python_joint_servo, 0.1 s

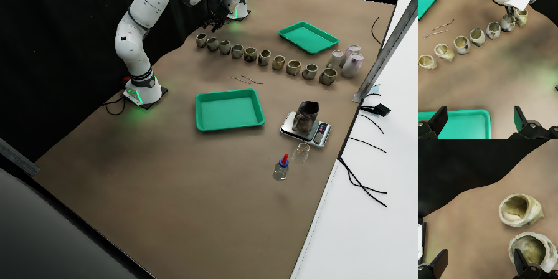R joints 42 45 41 -88 -1 90 -80, 55 7 146, -51 -45 -73, 14 80 -59, 90. L joints -3 -19 0 -129 -27 95 123, 383 385 362, -25 -43 -87, -87 50 0, 90. Camera 853 -1139 865, -37 48 -79, 84 54 -6
right.servo_j([0.728, 0.782, 0.724, -1.535, -0.020, 1.567, -1.390])
right.gripper.move(0.090)
left.servo_j([-0.047, -0.334, -0.003, -2.244, -0.468, 1.650, 2.142])
left.gripper.move(0.090)

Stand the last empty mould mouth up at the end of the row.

right.servo_j([0.704, 0.642, 0.663, -1.560, -0.010, 1.472, -1.172])
